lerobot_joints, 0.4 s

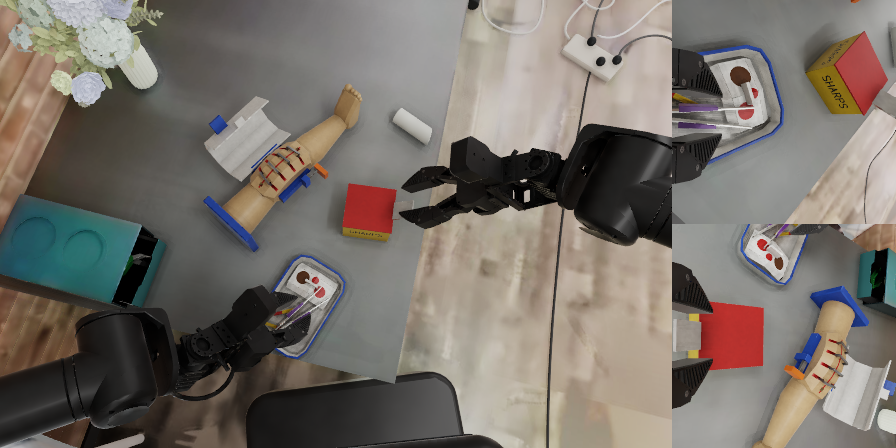R joints -111 -65 124 -115 -68 24 29, 454 -125 125, 16 62 -77, 97 -24 0, 44. L joints -113 73 -142 -145 79 27 18, 294 96 51, 33 -51 -80, -85 -53 -1, 35. Camera 190 35 901, 29 -3 -96, -11 -99 0
{"right_j1.pos": -111.1, "right_j2.pos": -65.3, "right_j3.pos": 124.0, "right_j4.pos": -114.8, "right_j5.pos": -68.5, "right_j6.pos": 23.8, "right_j7.pos": 28.9, "right_grip.pos": 41, "left_j1.pos": -112.7, "left_j2.pos": 73.4, "left_j3.pos": -141.8, "left_j4.pos": -144.6, "left_j5.pos": 78.6, "left_j6.pos": 27.0, "left_j7.pos": 17.8, "left_grip.pos": 32}

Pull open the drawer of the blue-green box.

{"right_j1.pos": -111.1, "right_j2.pos": -65.3, "right_j3.pos": 124.0, "right_j4.pos": -114.8, "right_j5.pos": -68.5, "right_j6.pos": 23.8, "right_j7.pos": 28.9, "right_grip.pos": 41, "left_j1.pos": -117.2, "left_j2.pos": 75.9, "left_j3.pos": -140.2, "left_j4.pos": -147.2, "left_j5.pos": 82.3, "left_j6.pos": 31.2, "left_j7.pos": 16.9, "left_grip.pos": 33}
